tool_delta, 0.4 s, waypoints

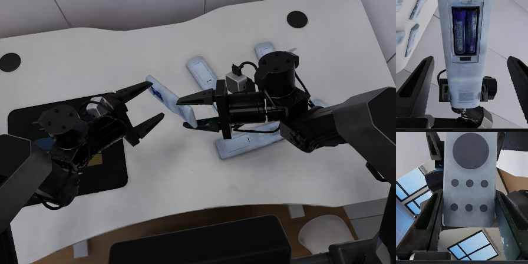R -21 582 235, -97 23 1, 20 85 -48, 49. L -93 617 274, 78 14 61, -22 -85 49, 75. Camera 778, 0 95 32, 100 0 0

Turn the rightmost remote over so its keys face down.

R500500500500500500486 L498496523501500499501
